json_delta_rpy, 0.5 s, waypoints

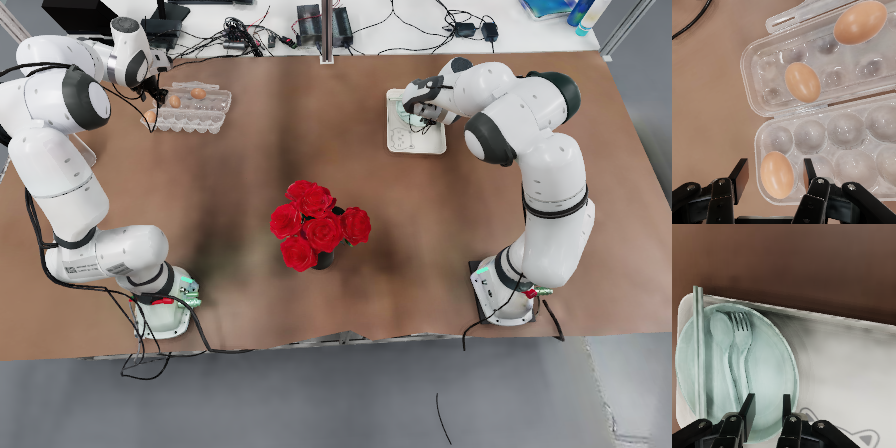R 618 -352 65, 31 6 -95, -95 -7 -32, 30. L 666 639 117, 11 24 -97, -33 -91 -26, 55. Camera -301 24 1160, 40 -3 -91, -4 -100 1

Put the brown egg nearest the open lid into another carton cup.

{"right": {"position": {"x": 109.0, "y": 5.3, "z": 17.7}, "rotation": {"roll": -3.5, "pitch": 17.6, "yaw": -4.9}}, "left": {"position": {"x": 49.8, "y": -71.3, "z": -11.1}, "rotation": {"roll": 6.2, "pitch": -3.5, "yaw": -38.9}}}
